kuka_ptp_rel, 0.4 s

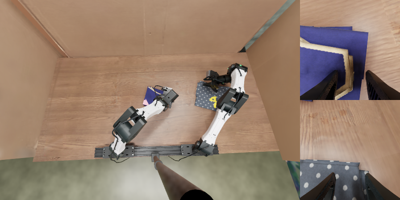R joints -29 153 138 -90 -46 -113, 464 -367 62, 19 68 -70, 97 -23 4, 43. L joints -49 117 75 -22 -17 -28, 342 -65 38, 47 -14 -87, -29 -96 0, 42. Camera 29 39 930, 33 0 -94, -2 -100 -1

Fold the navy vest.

R: GRIP(42.6)
L: PTP_REL {A1 0.00, A2 -0.01, A3 0.15, A4 -0.14, A5 0.00, A6 -0.01}
L: GRIP(41.7)
